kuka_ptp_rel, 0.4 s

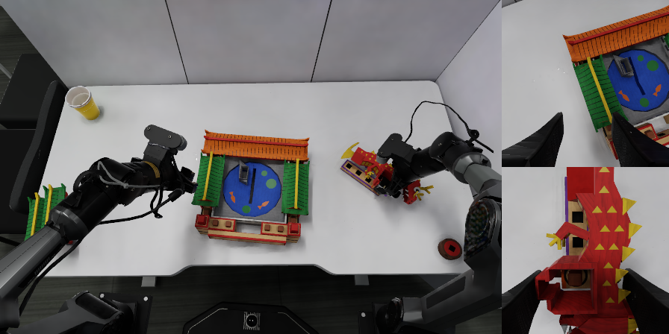R joints -13 105 -59 18 44 -77, 337 -342 68, 15 21 -97, 76 -64 -2, 78. L joints -27 73 -50 1 39 -2, 292 167 201, 45 -22 -86, -41 -91 2, 48. Camera 2 -5 852, 42 2 -91, 1 -100 -2

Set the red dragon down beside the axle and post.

R: PTP_REL {A1 0.23, A2 0.32, A3 -0.22, A4 -0.64, A5 0.09, A6 0.41}
R: GRIP(37.5)
L: PTP_REL {A1 0.30, A2 -0.02, A3 0.00, A4 -0.68, A5 -0.01, A6 1.01}
L: GRIP(49.1)
